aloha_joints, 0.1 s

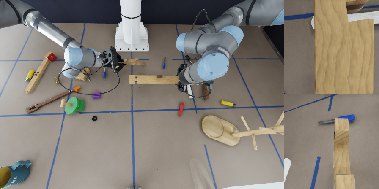R joints 31 -58 75 -14 142 14, 311 -50 98, -39 67 -64, 90 11 -43, 15. L joints -48 -128 -90 -66 -138 -126, 472 251 141, -40 0 -92, 91 -4 -40, 45. Camera 807 5 703, -41 7 -91, 6 100 5
[-0.841, -2.236, -1.567, -1.148, -2.415, -2.199, 0.51, 0.539, -1.020, 1.302, -0.250, 2.479, 0.249, 0.17]

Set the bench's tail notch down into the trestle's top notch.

[-0.841, -2.236, -1.567, -1.148, -2.415, -2.199, 0.06, 0.534, -1.015, 1.289, -0.240, 2.477, 0.247, 0.00]
